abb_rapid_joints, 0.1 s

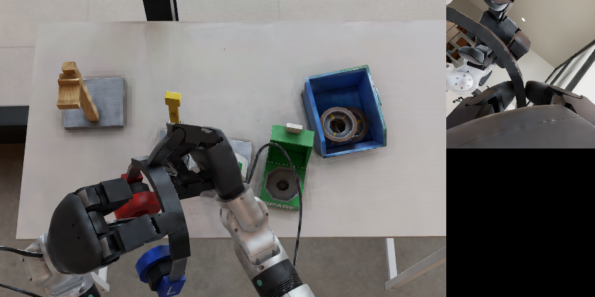R joints -28 7 18 24 9 -32 7, 289 84 276, -33 84 43, 76 -3 65, 9, tips -23 79 126, -23 96 123, -56 47 56. L joints -20 -2 27 -17 7 -63 -43, 210 64 300, 27 -89 -36, -12 -40 91, 45, tips 13 51 126, 12 104 132, 44 34 51. Camera 39 1 1029, 34 -1 -94, -3 -100 0
T_ROB_R: MoveAbsJ [-28.5,7.3,17.9,23.7,8.7,-31.9,6.6], vmax, fine, tool0;
T_ROB_R: g_MoveTo 9.2;
T_ROB_R: Set_thumb [-23.1,78.8,125.9];
T_ROB_R: Set_index [-23.0,96.2,123.0];
T_ROB_R: Set_middle [-56.3,47.2,56.0];
T_ROB_L: MoveAbsJ [-20.4,-1.7,26.9,-17.2,6.6,-63.0,-42.7], vmax, fine, tool0;
T_ROB_L: g_MoveTo 45.4;
T_ROB_L: Set_thumb [12.7,50.6,126.4];
T_ROB_L: Set_index [11.9,104.0,131.9];
T_ROB_L: Set_middle [43.9,34.2,51.5];

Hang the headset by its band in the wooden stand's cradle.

T_ROB_R: g_MoveTo 0.0;
T_ROB_R: Set_thumb [-23.0,79.2,125.7];
T_ROB_R: Set_index [-23.1,96.5,123.1];
T_ROB_L: MoveAbsJ [-21.0,-4.1,26.7,-17.0,9.7,-64.4,-42.6], vmax, fine, tool0;
T_ROB_L: g_MoveTo 42.1;
T_ROB_L: Set_thumb [12.9,50.0,126.4];
T_ROB_L: Set_index [12.0,104.5,132.0];
